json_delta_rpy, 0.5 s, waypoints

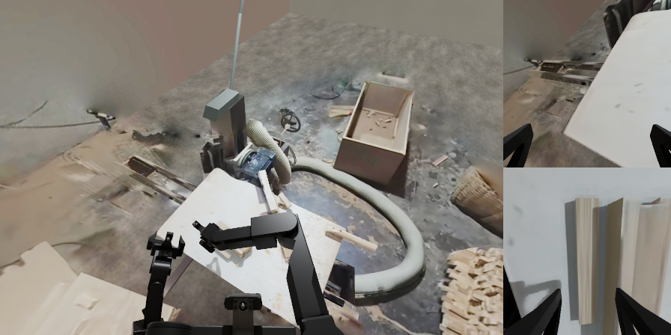R 416 156 77, 22 5 -97, 79 -60 15, 47. L 420 352 134, 94 14 -31, 1 -92 -39, 99. Camera -57 -37 1117, 66 2 -75, 1 -100 -2

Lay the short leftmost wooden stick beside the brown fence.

{"right": {"position": {"x": 16.6, "y": 20.0, "z": -5.8}, "rotation": {"roll": 0.0, "pitch": -0.3, "yaw": -0.2}}, "left": {"position": {"x": 0.1, "y": -0.1, "z": 0.0}}}
